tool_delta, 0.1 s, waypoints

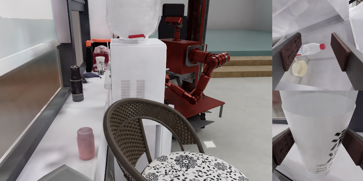R -207 447 1555, -83 12 -55, -53 17 83, 61. L 171 625 1270, -12 36 -93, -42 -86 -29, 44. Camera 969, 0 34 94, 100 0 0

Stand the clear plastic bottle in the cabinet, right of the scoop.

R471454499522497498481 L500501496494499518501
